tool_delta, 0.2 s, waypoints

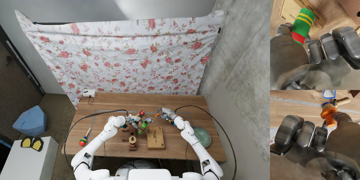R 214 1152 716, -57 82 8, -21 -5 -98, 17, tips -54 -149 232, -53 -175 233, -29 -144 135, -8 -146 131, 11 -151 124. L 61 1125 560, 35 84 -42, 24 36 90, 34, tips -68 146 223, -72 195 225, -32 151 125, -12 153 123, 9 160 116. Camera 1332, 0 75 67, 100 0 0

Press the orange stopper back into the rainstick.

R475515475497497496483m500500500 L500500500500500500466t500499500i500500500
